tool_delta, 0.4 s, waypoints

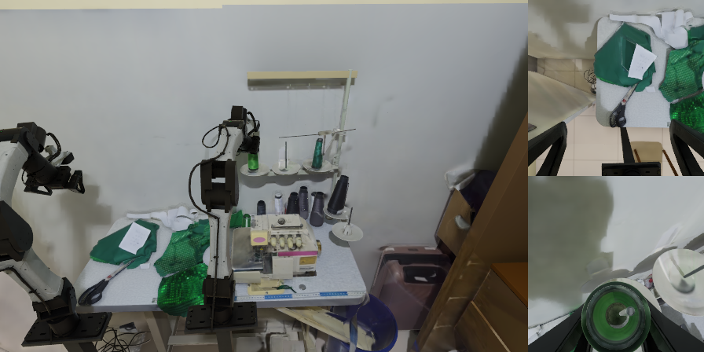R -49 490 1035, 27 64 72, 94 -2 -34, 40. L -634 490 736, -2 90 44, 100 -1 7, 98. Camera 886, 0 51 86, 100 1 0

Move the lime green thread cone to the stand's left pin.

R502506493500504502494 L500500500
